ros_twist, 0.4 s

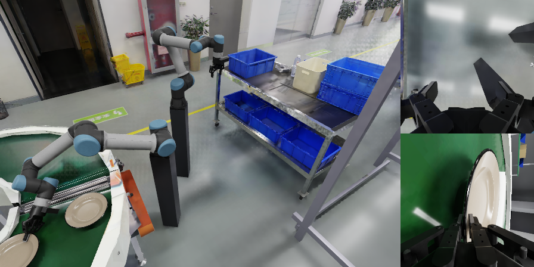R -529 -967 47, -6 -87 -48, -4 -48 88, 8. L 331 296 409, -2 -1 -100, -66 -75 2, 85. Camera 409 -1406 1165, -10 77 -62, 99 12 0

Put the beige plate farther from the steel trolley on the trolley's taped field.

right_twist: {linear: {x: -0.002, y: 0.000, z: 0.028}, angular: {x: 0.00, y: 0.00, z: 0.00}}
right_gripper: {position: 0.000}
left_twist: {linear: {x: 0.000, y: 0.000, z: 0.000}, angular: {x: 0.00, y: 0.00, z: 0.00}}
left_gripper: {position: 0.085}
